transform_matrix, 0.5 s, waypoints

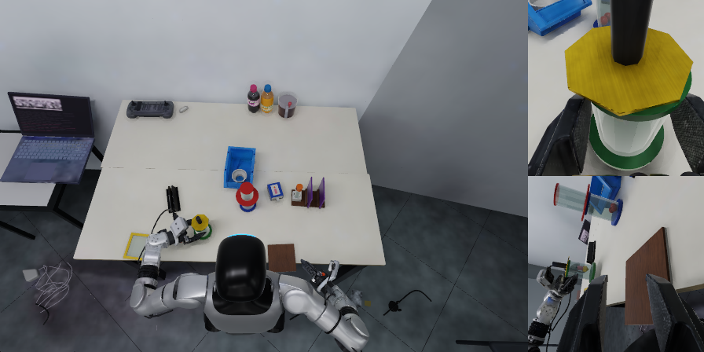R 123 -206 58, 76 62 -17, 8 -35 -94, 29. L 248 180 72, 48 -80 -36, -85 -52 2, 52. Camera -102 -35 1129, 48 -2 -88, 0 -100 2
right matrix: 0.642 0.075 0.763 0.123 -0.700 -0.347 0.624 -0.206 0.311 -0.935 -0.170 0.058; gripper: 0.029
left matrix: 0.205 -0.852 0.481 0.248 -0.294 -0.522 -0.800 0.180 0.934 0.022 -0.358 0.072; gripper: 0.052

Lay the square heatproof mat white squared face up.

right matrix: 0.534 0.005 0.846 0.078 -0.842 -0.089 0.532 -0.217 0.078 -0.996 -0.043 0.023; gripper: 0.028
left matrix: 0.206 -0.852 0.481 0.248 -0.294 -0.523 -0.800 0.180 0.933 0.023 -0.358 0.072; gripper: 0.011
